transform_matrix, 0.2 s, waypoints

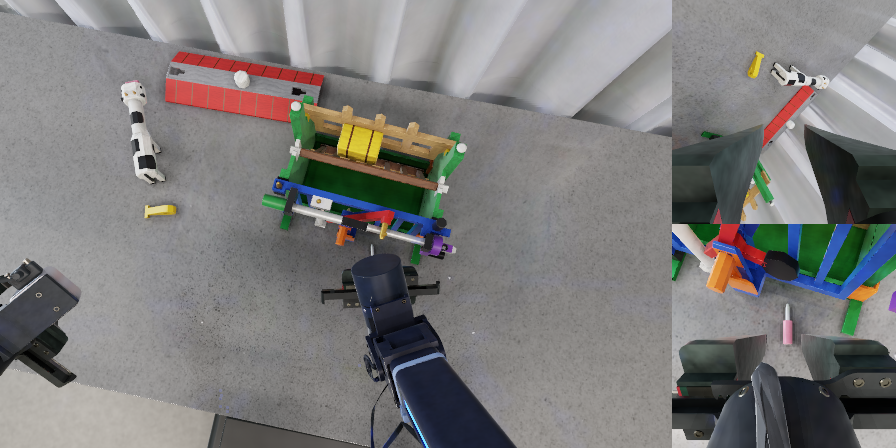R 400 -66 45, 48 13 -87, 23 -97 -2, 35. L 290 316 259, 65 13 -75, 51 66 55, 32. Camera 311 -16 768, 21 3 -98, 18 -98 1
right matrix: 0.849 0.227 0.476 0.400 0.186 -0.974 0.132 -0.066 0.494 -0.024 -0.869 0.045; gripper: 0.035
left matrix: -0.565 0.513 0.647 0.290 0.744 0.656 0.130 0.316 -0.357 0.554 -0.752 0.259; gripper: 0.032

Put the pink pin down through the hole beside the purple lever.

right matrix: 0.846 0.225 0.483 0.401 0.191 -0.974 0.119 -0.069 0.497 -0.009 -0.868 0.045; gripper: 0.034
left matrix: -0.564 0.513 0.647 0.290 0.743 0.657 0.127 0.316 -0.359 0.552 -0.752 0.259; gripper: 0.033
